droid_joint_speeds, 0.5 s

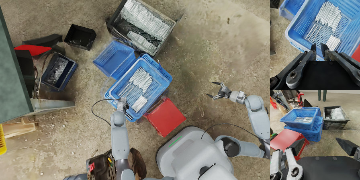R joints -134 51 108 122 52 -35 -51, 296 -447 520, 74 32 -60, 38 -93 -3, 101. L joints 125 62 -70 -77 -106 39 21, 623 120 437, 24 -32 -92, -73 -68 5, 15. Camera 573 59 1728, 6 -4 -100, -63 -78 0

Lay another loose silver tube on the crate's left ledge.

[0.00, 0.00, 0.00, 0.00, 0.00, 0.00, 0.00, 0.00, 0.57, 0.60, 0.20, 0.86, 0.67, -0.72, 0.72, 0.85]
